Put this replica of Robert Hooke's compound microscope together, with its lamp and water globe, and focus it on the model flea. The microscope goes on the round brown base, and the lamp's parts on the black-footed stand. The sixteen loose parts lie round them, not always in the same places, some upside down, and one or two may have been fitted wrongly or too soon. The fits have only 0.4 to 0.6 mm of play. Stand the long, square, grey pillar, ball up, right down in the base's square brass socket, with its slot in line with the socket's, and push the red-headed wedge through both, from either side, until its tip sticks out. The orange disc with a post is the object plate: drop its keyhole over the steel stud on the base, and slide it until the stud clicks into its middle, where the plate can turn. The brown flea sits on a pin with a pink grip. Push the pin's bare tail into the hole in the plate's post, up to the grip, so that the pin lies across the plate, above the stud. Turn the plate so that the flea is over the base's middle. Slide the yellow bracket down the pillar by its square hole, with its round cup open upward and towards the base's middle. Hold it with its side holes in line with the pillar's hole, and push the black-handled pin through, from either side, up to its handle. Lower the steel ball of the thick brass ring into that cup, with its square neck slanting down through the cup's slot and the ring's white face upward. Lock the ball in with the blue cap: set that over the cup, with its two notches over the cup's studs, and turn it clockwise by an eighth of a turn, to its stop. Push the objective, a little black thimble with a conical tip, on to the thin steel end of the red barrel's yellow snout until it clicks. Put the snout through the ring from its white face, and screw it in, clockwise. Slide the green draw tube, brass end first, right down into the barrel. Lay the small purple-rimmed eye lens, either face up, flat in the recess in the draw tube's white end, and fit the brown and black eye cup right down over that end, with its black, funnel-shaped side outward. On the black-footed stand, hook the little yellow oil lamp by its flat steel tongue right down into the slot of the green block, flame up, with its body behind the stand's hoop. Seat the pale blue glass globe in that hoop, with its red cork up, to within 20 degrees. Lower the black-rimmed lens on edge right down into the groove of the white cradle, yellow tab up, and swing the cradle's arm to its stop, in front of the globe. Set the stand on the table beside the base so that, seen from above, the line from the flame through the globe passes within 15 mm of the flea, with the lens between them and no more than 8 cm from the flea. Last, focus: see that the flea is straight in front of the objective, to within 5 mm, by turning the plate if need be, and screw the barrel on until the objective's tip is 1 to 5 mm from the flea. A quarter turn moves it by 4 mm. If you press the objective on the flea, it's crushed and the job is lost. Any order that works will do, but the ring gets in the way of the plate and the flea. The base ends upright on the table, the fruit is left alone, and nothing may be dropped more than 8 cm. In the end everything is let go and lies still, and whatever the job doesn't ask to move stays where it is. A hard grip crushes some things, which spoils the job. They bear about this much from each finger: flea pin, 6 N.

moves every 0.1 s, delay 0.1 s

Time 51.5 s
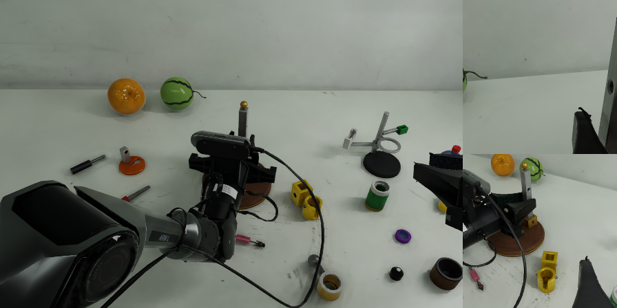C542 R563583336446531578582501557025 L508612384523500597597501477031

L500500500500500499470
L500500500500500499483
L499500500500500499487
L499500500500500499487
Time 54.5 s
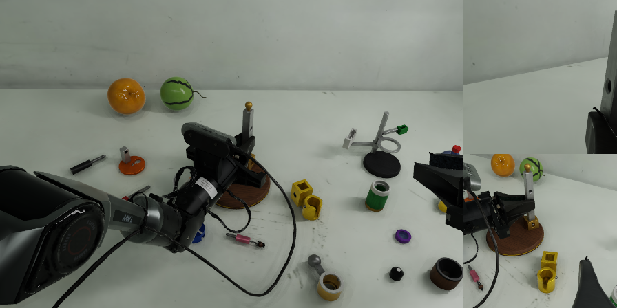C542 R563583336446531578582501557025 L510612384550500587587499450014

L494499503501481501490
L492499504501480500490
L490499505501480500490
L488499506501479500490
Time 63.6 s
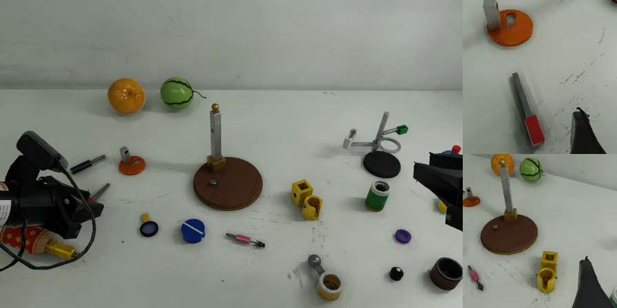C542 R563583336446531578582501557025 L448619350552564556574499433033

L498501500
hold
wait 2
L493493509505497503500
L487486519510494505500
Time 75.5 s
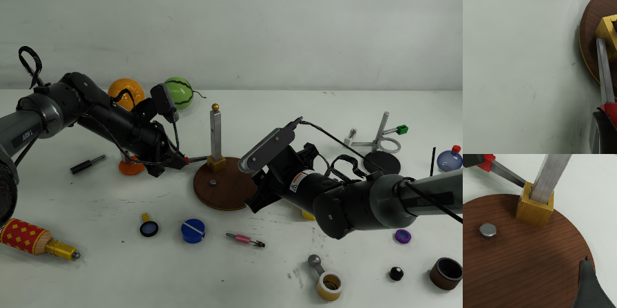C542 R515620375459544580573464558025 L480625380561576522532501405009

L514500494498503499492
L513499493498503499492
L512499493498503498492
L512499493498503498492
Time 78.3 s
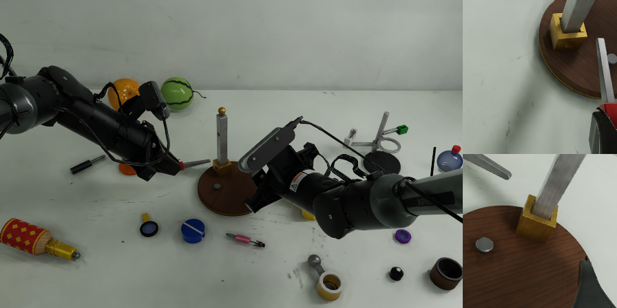C542 R515620375459544580573464558025 L480617368564575518535493407010

L495509511506489502492
L494505512506490502492
L493503513506491502492
L492499515506493502492
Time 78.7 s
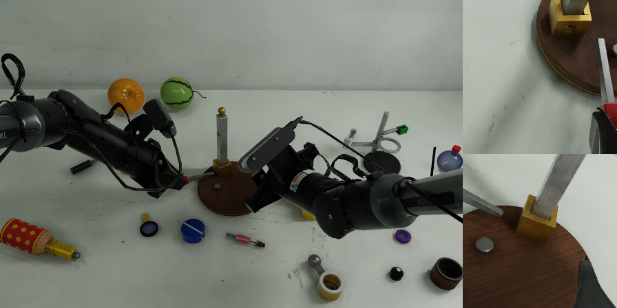C542 R515620375459544580573464558025 L482623365562575522541493409010

L492499515506493503492
L493499515506493503492
L495501515506493503492
L495501515506493503492
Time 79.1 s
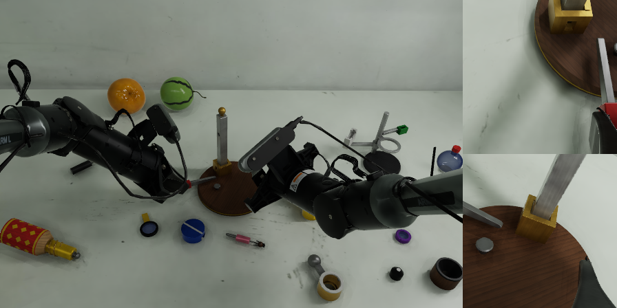C542 R515620375459544580573464558025 L483625365561576523542493410010

L494499516505493502492
L492497515505493502492
L490496516505494502492
L489496515505494502492
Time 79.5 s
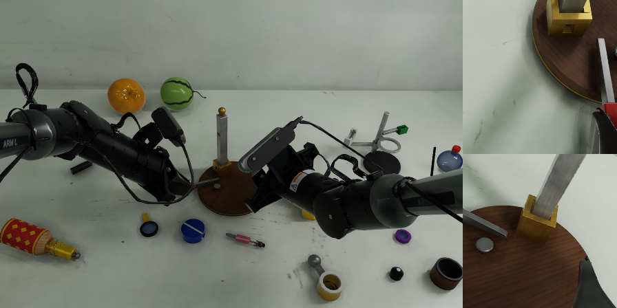C542 R515620375459544580573464558025 L484626365560576524543494410010

L489495516505494502492
L489496516505494502492
L490496513504495501492
L493496509503497501492
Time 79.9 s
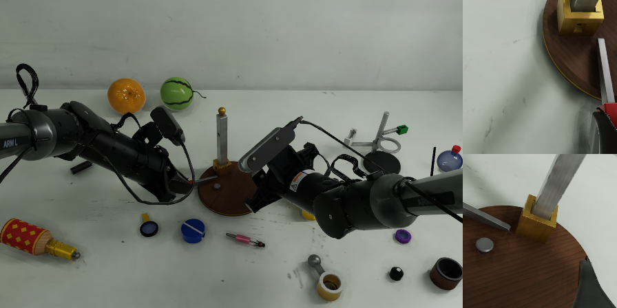C542 R515620375459544580573464558025 L483626367559576527545497411010

L495496506
L497496504
L498497503
L499498501
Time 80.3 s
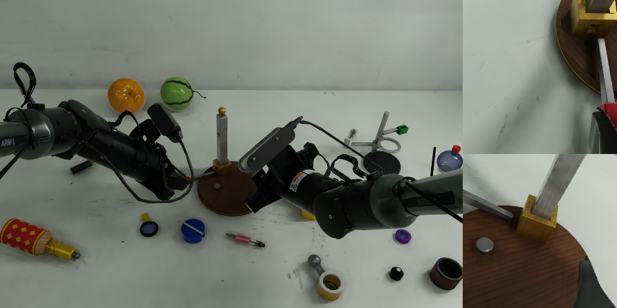C542 R515620375459544580573464558025 L482625368558576530547498412010

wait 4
L500501500
L500501501
hold
L500501501499499500492
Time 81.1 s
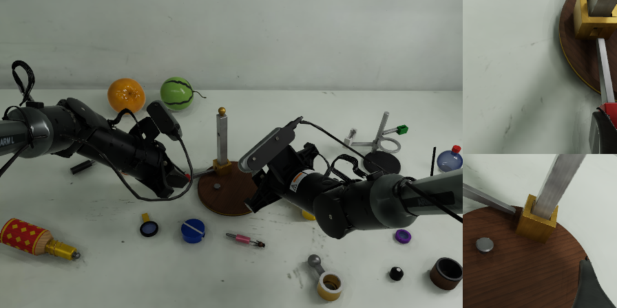C542 R515620375459544580573464558025 L482625369558576530547499412010

hold
L500502499
L501502499
L501502499
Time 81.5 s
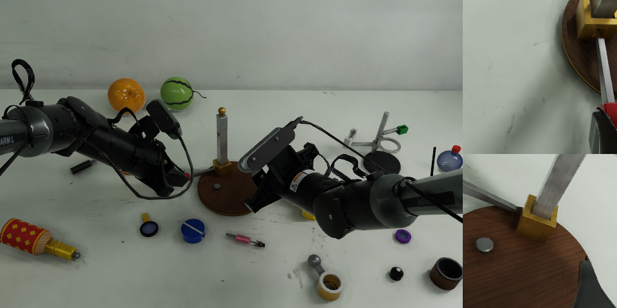C542 R515620375459544580573464558025 L482624369557576531548499412010

hold
hold
hold
L500501500
L499501500
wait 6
L500501500499500499492
L501501500
L502500500
L504499500
L505499500
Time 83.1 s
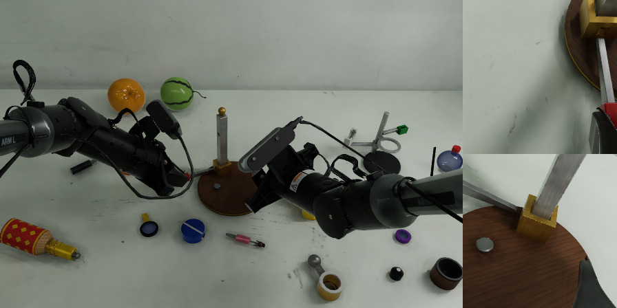C542 R515620375459544580573464558025 L482625370557576531549499413010

L506499500
L507500501
L509500501
L512500501
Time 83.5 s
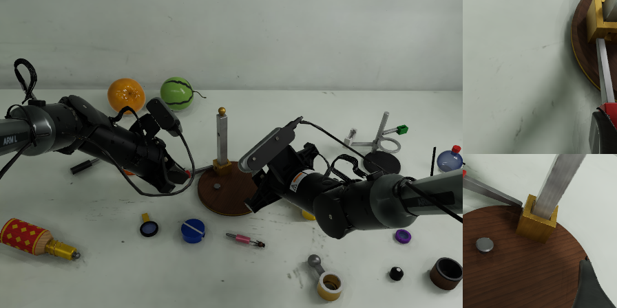C542 R515620375459544580573464558025 L482625371557576532550498413010

L512500500
L512499498
L511498497
L511498496
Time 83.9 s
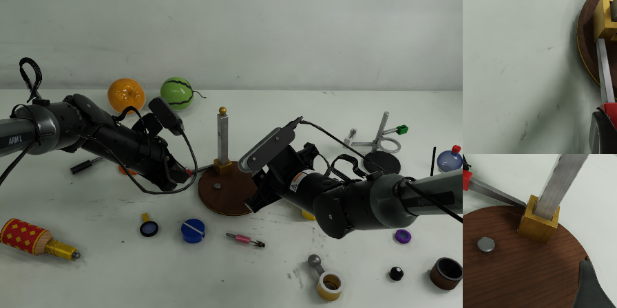C542 R515620375459544580573464558025 L482625372556576531550499414010

L511498496
L511498496
L510498497
L508499497
L505499498
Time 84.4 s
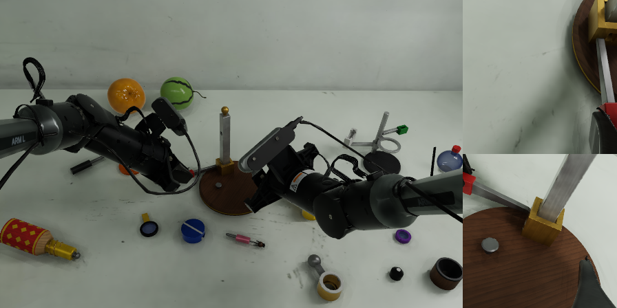C542 R515620375459544580573464558025 L484625372557576531550498413010

L503499498
L502499499
hold
hold
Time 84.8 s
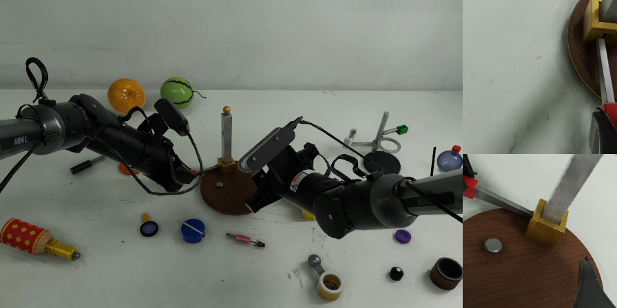C542 R515620375459544580573464558025 L484625372557576530549498413010

hold
hold
L498500501500503500492
L496500502500505500492
L494500502500507500492
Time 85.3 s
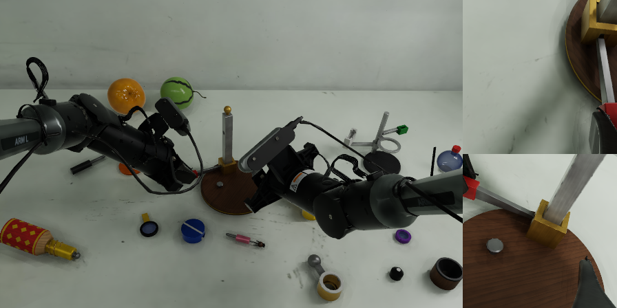C542 R515620375459544580573464558025 L485625372558576529548497412010

L490501503500507501492
L488502501500505502492
L487502499500503502492
L487502499
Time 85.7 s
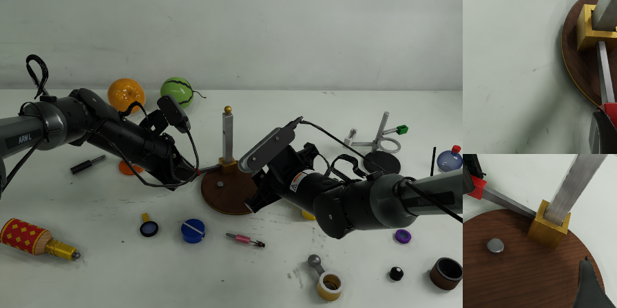C542 R515620375459544580573464558025 L486624373561575526542497409010

L487502498
L488502498
L488502499
L488502499
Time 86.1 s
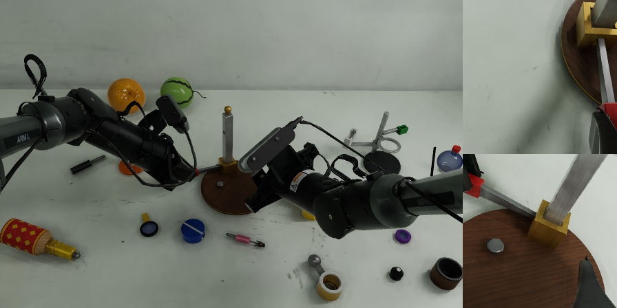C542 R515620375459544580573464558025 L485624372561575525541497409010

L489502499
L491502498
L493502499
L494500501
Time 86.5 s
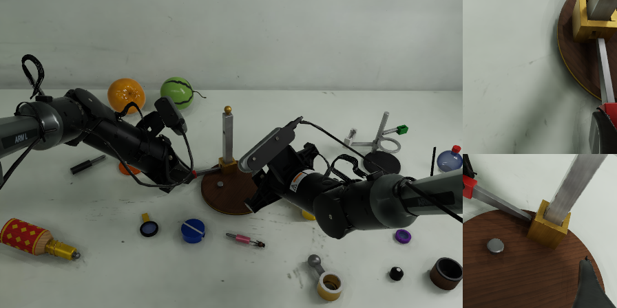C542 R515620375459544580573464558025 L484625371561576523540496408010

L496499503
L498499503
L499499502
L500499502
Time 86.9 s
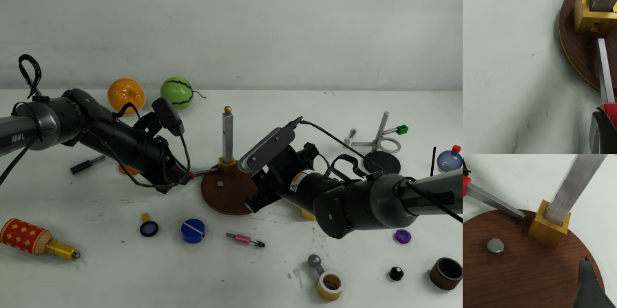C542 R515620375459544580573464558025 L483625371560576524540497408010

L500499502
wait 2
L500500501
L501500502
L501500503500501500492
L501499503
L502500502
L501503500
L501505499
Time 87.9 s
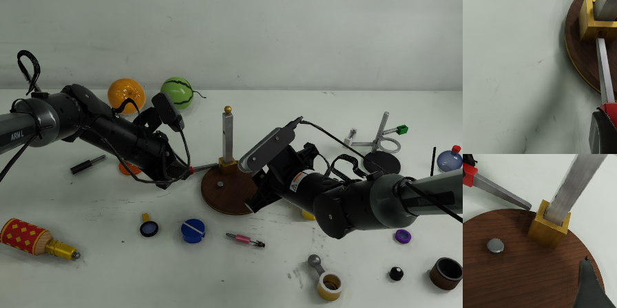C542 R515620375459544580573464558025 L483624373560576525540499408010

L501505499
L501504498
L501502498
L501501498
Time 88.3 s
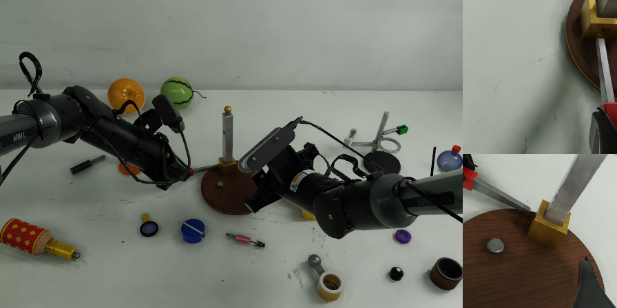C542 R515620375459544580573464558025 L483625373560576525540498408010

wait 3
L501500500
L502500499
L503500500
L503500501
L504500502
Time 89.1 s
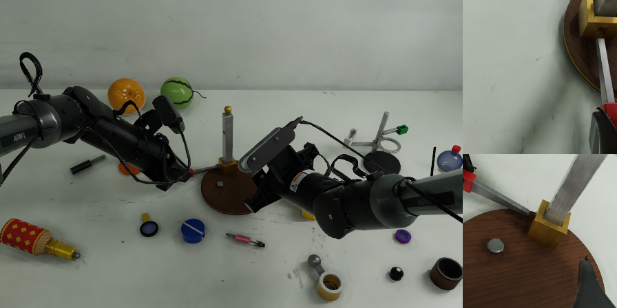C542 R515620375459544580573464558025 L483625372560576524540497408010

L505499502
L508499502
L510499502
L511500502
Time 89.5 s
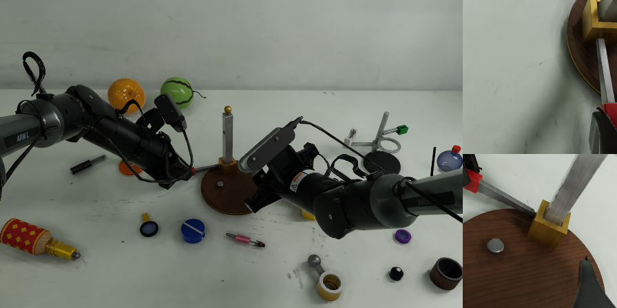C542 R515620375459544580573464558025 L484625373560576524540497409010

L510500502
L510499501
L510498500
L510498500
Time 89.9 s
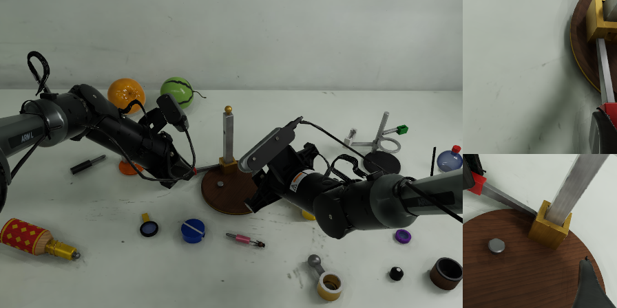C542 R515620375459544580573464558025 L484625374559577524541497409010

L510498500
L510498500
L508498499
L506498499
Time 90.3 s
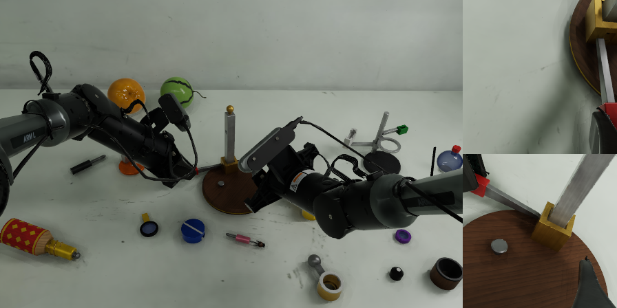C542 R515620375459544580573464558025 L485625374560577524540497409010

L504498500
L502499500
hold
L496500500
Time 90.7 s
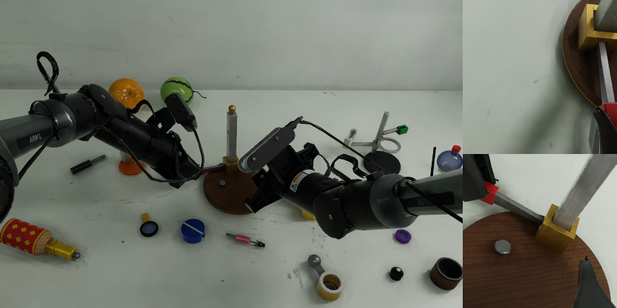C542 R515620375459544580573464558025 L488625374560576524540498408010

L495500500
L495500500
L496501500
L496501500
L497500500
L498500500
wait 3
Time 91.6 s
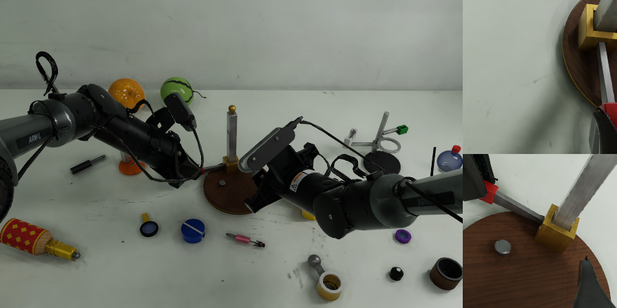C542 R515620375459544580573464558025 L488625374561576524540497408010

hold
L500500502500504500492
L502500504500506500492
L506501506500507500492
L509502506500506500492
L512502506500503500492
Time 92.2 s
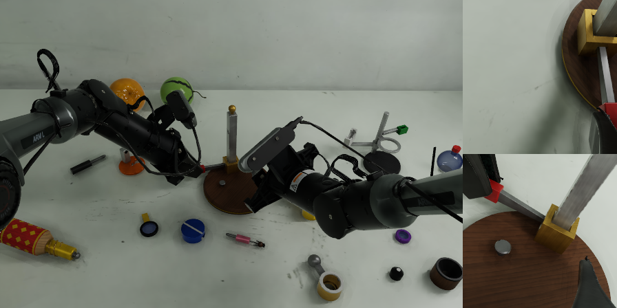C542 R515620375459544580573464558025 L488624375562576520534497406010

L512502505
L512502505
L509501504
L509501504
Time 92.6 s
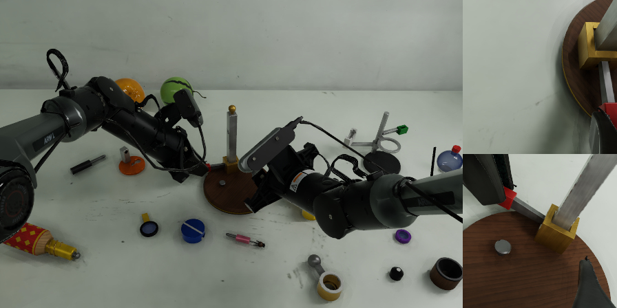C542 R515620375459544580573464558025 L491625376562576518532496405010

L510501505
L511501505
L510501505
L507501504
